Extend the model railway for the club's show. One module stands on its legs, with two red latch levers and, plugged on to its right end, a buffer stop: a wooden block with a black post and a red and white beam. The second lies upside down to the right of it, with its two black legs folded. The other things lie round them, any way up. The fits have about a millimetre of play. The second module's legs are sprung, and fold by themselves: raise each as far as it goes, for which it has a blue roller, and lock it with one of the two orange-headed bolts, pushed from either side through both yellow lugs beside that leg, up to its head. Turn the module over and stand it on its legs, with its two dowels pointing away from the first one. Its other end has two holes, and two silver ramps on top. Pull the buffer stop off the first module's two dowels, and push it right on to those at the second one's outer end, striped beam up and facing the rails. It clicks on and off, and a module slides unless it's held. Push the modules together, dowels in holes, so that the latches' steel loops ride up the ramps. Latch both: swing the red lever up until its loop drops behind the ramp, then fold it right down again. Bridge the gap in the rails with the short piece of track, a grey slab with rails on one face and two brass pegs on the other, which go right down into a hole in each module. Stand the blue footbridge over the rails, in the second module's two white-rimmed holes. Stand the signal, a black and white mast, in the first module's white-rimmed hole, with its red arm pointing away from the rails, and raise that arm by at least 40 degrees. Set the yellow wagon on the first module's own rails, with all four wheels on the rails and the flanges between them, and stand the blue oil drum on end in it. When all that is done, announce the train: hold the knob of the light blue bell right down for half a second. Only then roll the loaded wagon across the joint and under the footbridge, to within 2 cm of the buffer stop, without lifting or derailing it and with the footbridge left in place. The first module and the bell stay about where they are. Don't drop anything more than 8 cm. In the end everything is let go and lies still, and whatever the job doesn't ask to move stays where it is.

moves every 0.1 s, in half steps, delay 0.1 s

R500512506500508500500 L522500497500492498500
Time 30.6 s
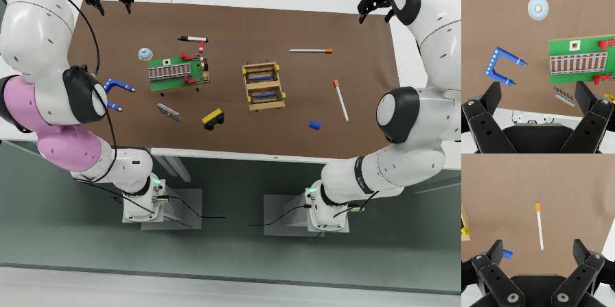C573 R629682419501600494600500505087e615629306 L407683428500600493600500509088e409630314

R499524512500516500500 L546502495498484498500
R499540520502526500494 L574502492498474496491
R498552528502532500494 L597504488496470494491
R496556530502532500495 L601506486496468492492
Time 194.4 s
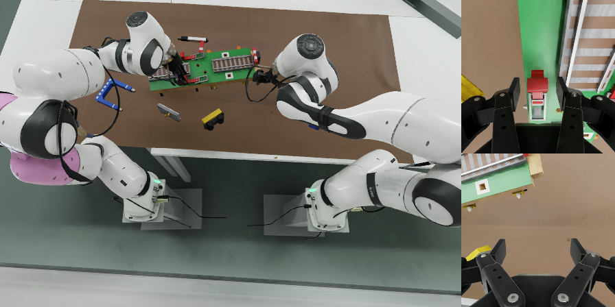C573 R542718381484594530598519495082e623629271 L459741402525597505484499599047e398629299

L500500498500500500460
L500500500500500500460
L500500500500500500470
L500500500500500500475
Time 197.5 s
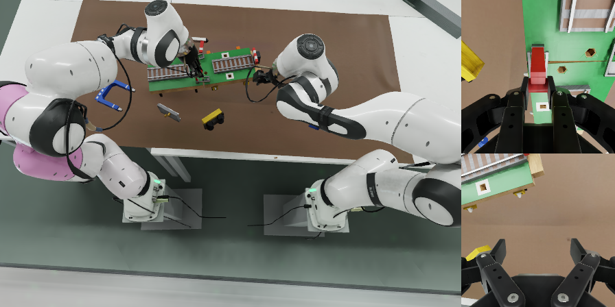C573 R542719381484594530598519495082e623629271 L476732403526596504486499599025e402628303

L501502510
L488500509
L478498507
L468498506
L458498502
L450502501
L444506497
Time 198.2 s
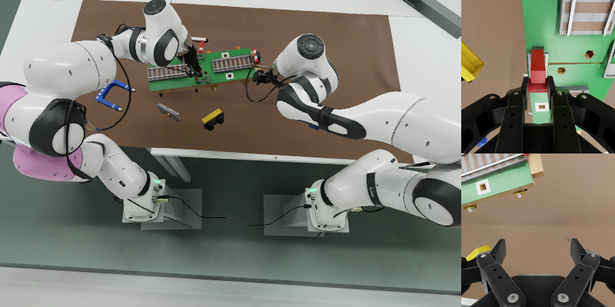C573 R542718381484594530598519495082e623629271 L475731403526596504485500599025e402628302

L442512495
L442518493
L442526493
L444532493
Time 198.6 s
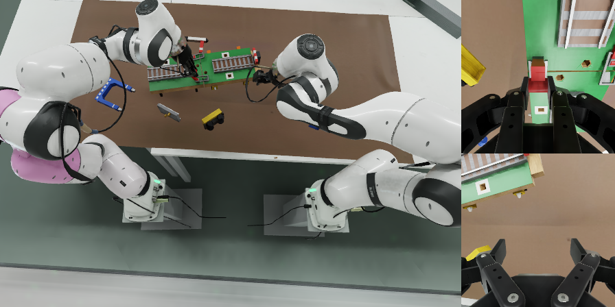C573 R542719381484594530598519495082e623629271 L470731403527596504484500599025e400629300

L446538495
L450544495
L456546497
L464546498
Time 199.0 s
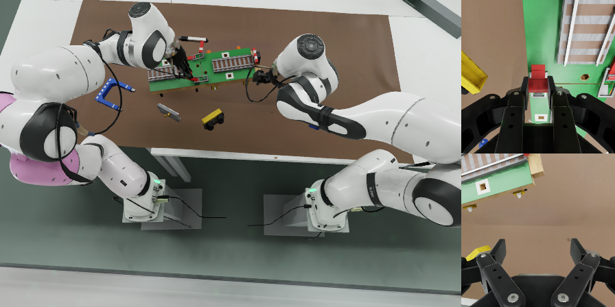C573 R542719381484594530598519495082e623629271 L465733402528596503483501599024e398629298

L470542500504502504490
L478532501504502504490
L484530503504502504490
L486530503504502504490
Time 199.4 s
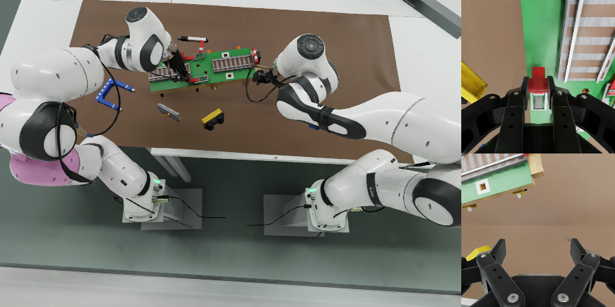C573 R542719381484594530598519495082e623629271 L461737401527596503483501599024e397629298

L486532503504502504490
L486532503504502504490
L488528505504502504490
L490524505504502504490
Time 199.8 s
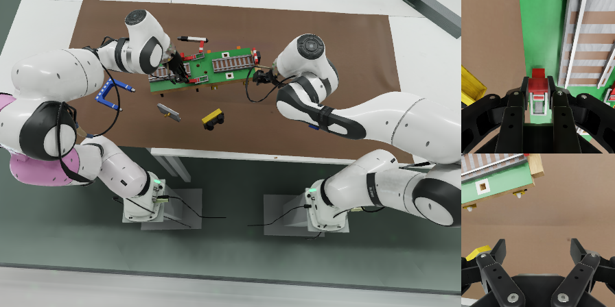C573 R542719381484594530598519495082e623629271 L460739401527596504483501599024e397629299

L492520504
L492518506
L492518506
L492516506
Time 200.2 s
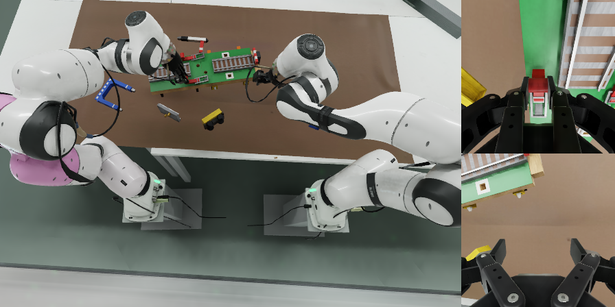C573 R542719381484594530598519495082e623629271 L460740401527596504483501599024e397629299

L494514506
L496510506
L496510506
L496510506
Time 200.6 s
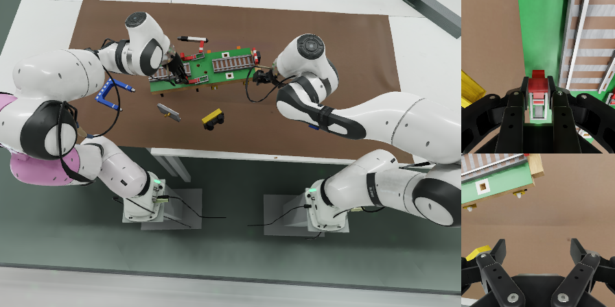C573 R542719381484594530598519495082e623629271 L460740401527596504484500599025e398629299

L502500504
L506490504
L512480503
L518472503
L526464505
L532456506
L536454506
L538454506
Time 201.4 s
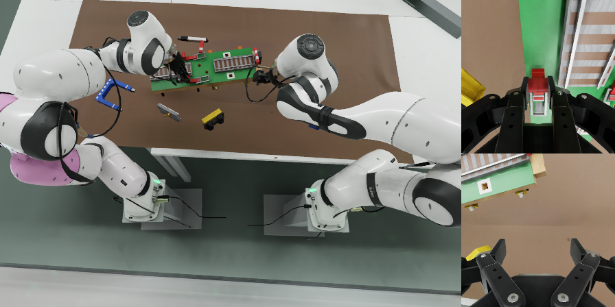C573 R542719381484594530598519495082e623629271 L462738401527596505484499599025e398629299

L540458506
L542462506
L544470505
L546476507
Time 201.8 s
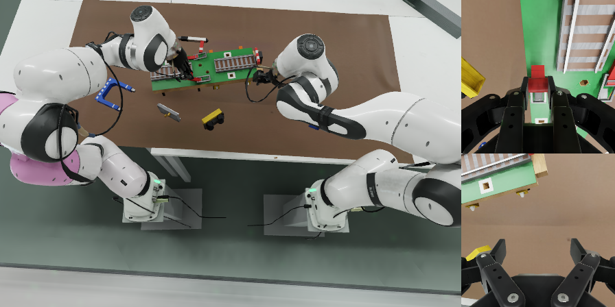C573 R542719381484594530598519495082e623629271 L466734402527596506485498599025e399629299

L548484507496496504490
L548492507494496504490
L538496506494496504490
L534502506494496504490
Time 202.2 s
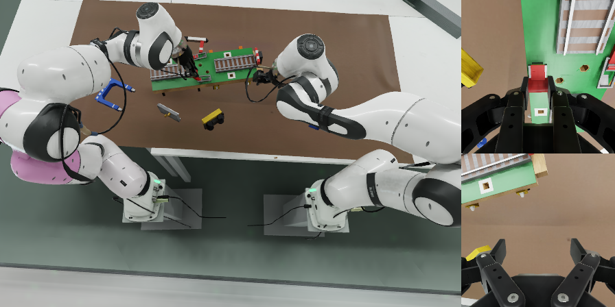C573 R542719381484594530598519495082e623629271 L472731403527596507485497599025e400629300

L530506504494496504490
L528508504494496502490
L522508503494496502490
L522512503494496502490
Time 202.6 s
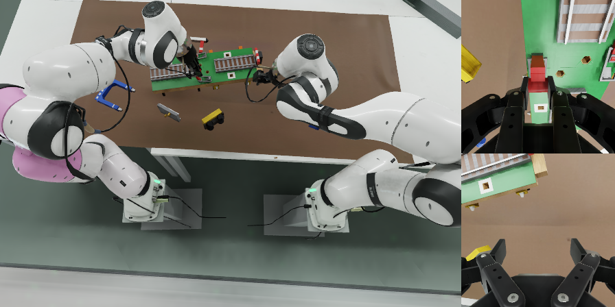C573 R542719381484594530598519495082e623629271 L475731404527596507485497599025e402628301

L524514503494496502490
L526516503494496502490
L526516503494496502490
L522516503494496502490
